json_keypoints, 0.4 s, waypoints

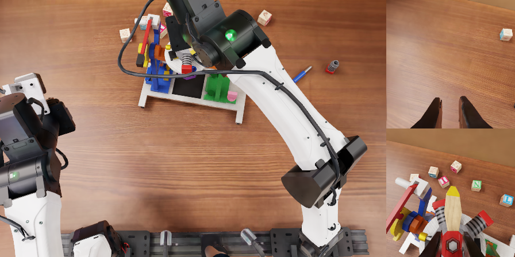R 450 48 307, 68 20 -70, 26 -96 -2, 18. L 297 347 241, 76 24 -61, 30 -95 1, 16. Camera 37 35 886, 30 0 -95, -1 -100 -1
{"right": {"points": [368.6, 24.0, 391.2, 445.4, 66.6, 307.2, 455.3, 30.3, 306.3]}, "left": {"points": [206.4, 318.6, 314.1, 302.6, 329.5, 241.0, 291.7, 364.2, 240.8]}}

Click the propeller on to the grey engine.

{"right": {"points": [369.1, 24.4, 387.8, 445.8, 65.5, 303.2, 455.3, 30.3, 302.5]}, "left": {"points": [206.4, 318.6, 314.1, 302.8, 328.8, 241.0, 291.6, 364.5, 240.8]}}
